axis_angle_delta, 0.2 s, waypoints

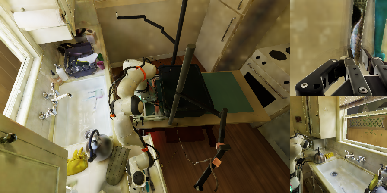R 20 682 10, -2 0 -100, -98 -20 2, 22. Camera -10 757 1273, -3 -58 -81, -100 4 0

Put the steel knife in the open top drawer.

position: 0.4 -0.1 -0.3; rotation: 0.03 -0.74 0.67 1.5; gripper: 0.0
